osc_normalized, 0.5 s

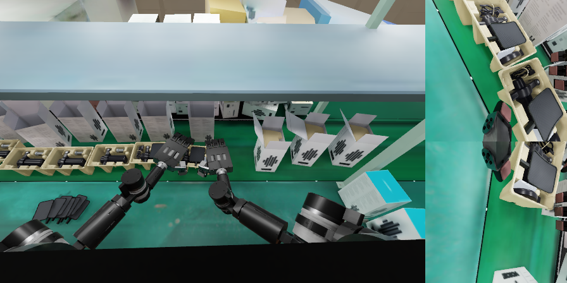R 605 -4 100, 40 79 -46, 70 -59 -40, 117, tips -36 86 164, 67 209 226, 64 237 201, 63 256 169. L 632 147 100, 13 -77 -63, -91 -34 23, 118, tips -33 -93 162, 62 -214 208, 50 -244 186, 49 -262 153. Base. Camera 114 -1 950, 61 -2 -79, -3 -100 1

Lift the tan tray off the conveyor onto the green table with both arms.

[-0.002, -0.002, -0.026, 0.000, 0.000, 0.000, -0.99, 0.000, 0.000, 0.000, 0.009, -0.002, -0.002, 0.000, 0.000, 0.000, 0.000, 0.000, 0.000, -0.003, 0.006, -0.027, -0.006, 0.004, 0.004, -0.93, 0.000, 0.000, 0.000, 0.026, 0.006, -0.008, 0.000, 0.000, 0.000, 0.000, 0.000, 0.000, 0.000, 0.000, 0.000]
